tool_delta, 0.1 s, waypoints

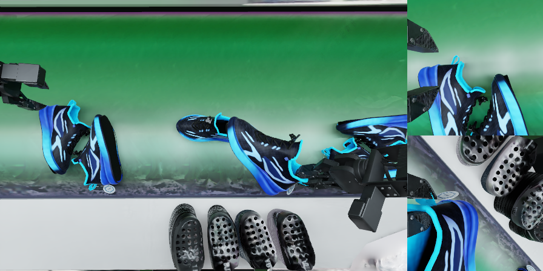R 261 612 -34, -45 88 -13, -69 -25 68, 18. L -487 657 204, 0 100 0, -5 0 -100, 53. Camera 850, 0 99 13, 100 0 0

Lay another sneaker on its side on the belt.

R493486496493513515482 L500500500500498500501
